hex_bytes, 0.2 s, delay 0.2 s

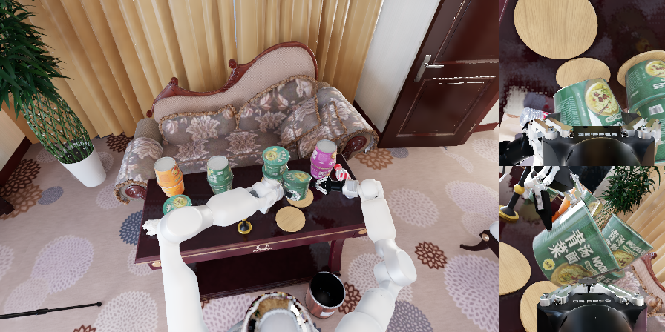R 251 997 819, -87 31 38, 13 -59 79, 0. L 173 969 768, 48 64 59, -74 -6 67, 96. Camera 1111, -2 72 69, 100 3 0

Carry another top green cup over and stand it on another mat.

6C67D18267CA7B8836FFF8847D894B7E37C38A2179
